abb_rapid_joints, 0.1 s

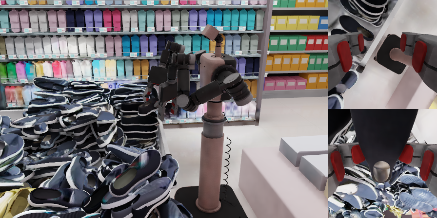R joints -22 111 -151 92 45 -111 42, 422 -35 376, 29 26 -92, -71 70 -3, 39. L joints -146 -105 134 -112 -57 127 -36, 328 91 350, 4 -36 -93, -86 -49 15, 85. Camera 525 1774 1015, -10 -93 -34, -99 10 0
T_ROB_R: MoveAbsJ [-22.2,110.6,-151.1,92.1,45.0,-111.0,42.4], vmax, fine, tool0;
T_ROB_R: g_MoveTo 39.5;
T_ROB_L: MoveAbsJ [-145.8,-105.4,134.2,-112.3,-57.1,127.3,-36.2], vmax, fine, tool0;
T_ROB_L: g_MoveTo 84.7;

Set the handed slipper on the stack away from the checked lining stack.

T_ROB_R: MoveAbsJ [-23.0,111.9,-152.2,91.2,41.7,-111.4,50.0], vmax, fine, tool0;
T_ROB_R: g_MoveTo 2.1;
T_ROB_L: MoveAbsJ [-144.3,-105.0,135.0,-111.8,-55.5,126.7,-37.6], vmax, fine, tool0;
T_ROB_L: g_MoveTo 86.0;
